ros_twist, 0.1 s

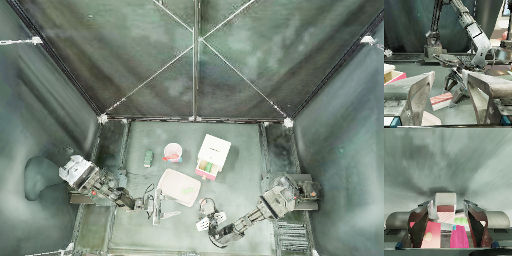R -109 -66 17, 59 26 -77, -40 92 0, 50. L -112 67 199, 1 -100 -1, -100 -1 -1, 40. Camera -221 -1 1237, 44 1 -90, 3 -100 0

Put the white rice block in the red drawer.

right_twist: {linear: {x: 0.007, y: -0.001, z: 0.001}, angular: {x: 0.00, y: 0.00, z: 0.00}}
right_gripper: {position: 0.051}
left_twist: {linear: {x: 0.000, y: 0.000, z: 0.000}, angular: {x: 0.00, y: 0.00, z: 0.00}}
left_gripper: {position: 0.040}
